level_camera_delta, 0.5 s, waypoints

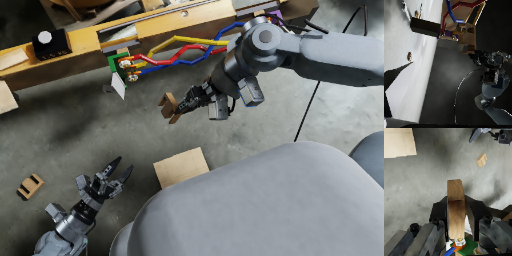R -31 883 199, -62 73 -29, -71 -68 -19, 20. L -179 946 74, 62 1 78, -18 -97 16, 93. Camera 1206, 0 98 17, 100 0 0

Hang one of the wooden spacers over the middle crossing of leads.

R548489565543506452480 L453500456508551544501
